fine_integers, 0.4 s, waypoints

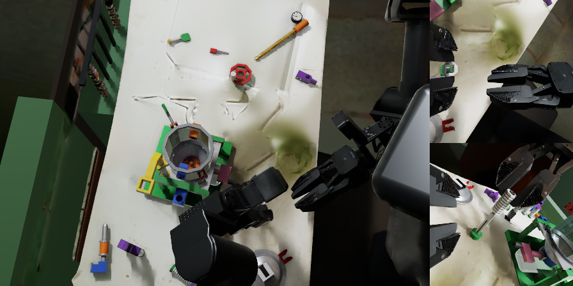R 166 -28 78, 64 64 -42, 28 -71 -64, 23. L 253 10 130, -36 -35 -86, -69 72 -1, 19. Camera 304 198 1105, 8 -29 -96, -97 -26 0
16596,-2838,7842,-21546,68,-9708,2266,25263,1034,13007,9858,-24481,2761,1939

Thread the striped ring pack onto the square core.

16586,-2839,7839,-21544,46,-9708,2330,25323,1199,12332,9878,-24506,2706,524
